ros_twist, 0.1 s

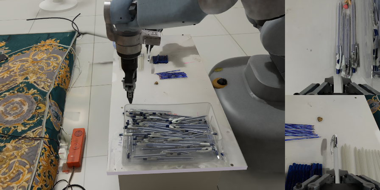R 436 -85 39, 9 70 -71, 98 5 17, 8. L 475 242 47, 0 0 -100, -2 100 0, 13. Camera 384 906 609, 6 -77 -63, -100 -7 -1

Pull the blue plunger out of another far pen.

right_twist: {linear: {x: 0.000, y: 0.000, z: 0.000}, angular: {x: 0.00, y: 0.00, z: 0.00}}
right_gripper: {position: 0.002}
left_twist: {linear: {x: 0.006, y: 0.003, z: -0.014}, angular: {x: 0.00, y: 0.00, z: 0.00}}
left_gripper: {position: 0.013}
